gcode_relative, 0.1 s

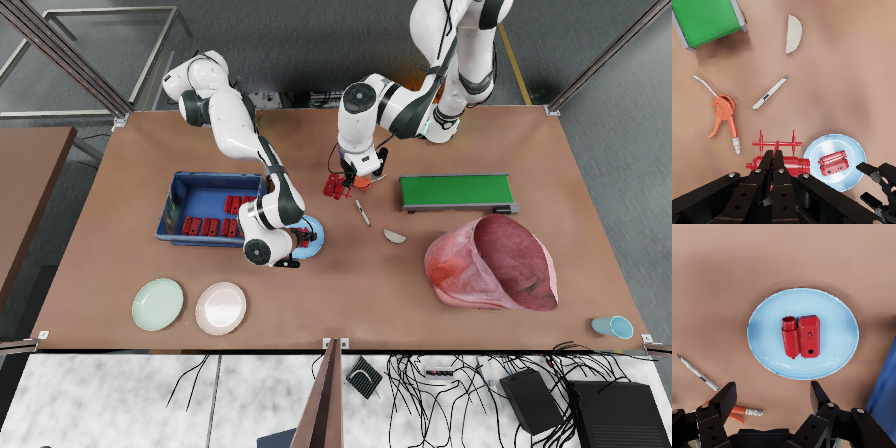R 580 -121 153, -41 14 -90, -7 -99 -12, 80. L 448 63 318, 0 0 -100, 95 -32 0, 4. Camera 869 24 1056, -34 -1 -94, 0 100 -2

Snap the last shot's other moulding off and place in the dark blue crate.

T1 G91 G1 X-11.5 Y10.3 Z22.9 A-0.6 B0.5 C-2.6 S79.6
T2 G91 G1 X0.0 Y0.0 Z0.0 A0.0 B0.0 C0.0 S0.3
